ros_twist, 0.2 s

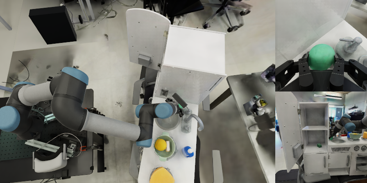R 908 69 117, 48 34 -81, 57 -82 0, 45. Camera 633 -270 1133, 3 41 -91, 100 -7 0

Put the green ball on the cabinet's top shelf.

twist: {linear: {x: 0.001, y: 0.002, z: 0.000}, angular: {x: 0.00, y: 0.00, z: 0.00}}
gripper: {position: 0.005}
